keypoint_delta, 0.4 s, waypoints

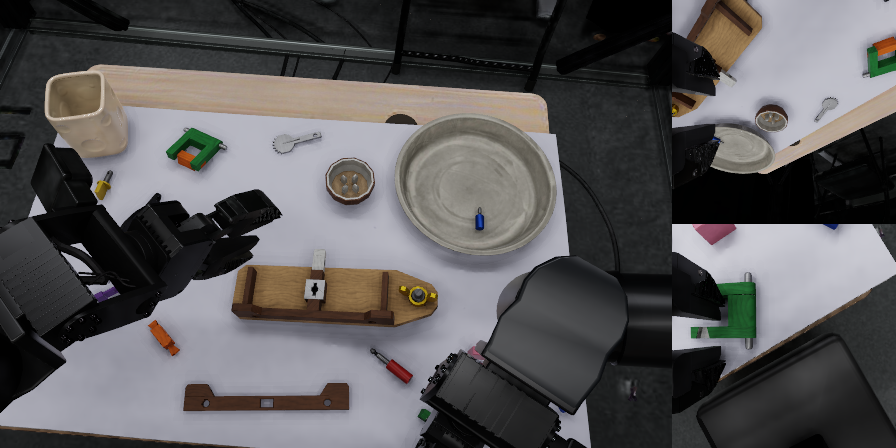R 130 718 48, 0 100 -1, -56 -1 -83, 27. L -89 561 245, 52 71 48, 55 -70 45, 29. Camera 759, 0 91 41, 100 0 0

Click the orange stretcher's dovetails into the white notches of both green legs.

R500500500503500504497500496 L465533468476493538489522475
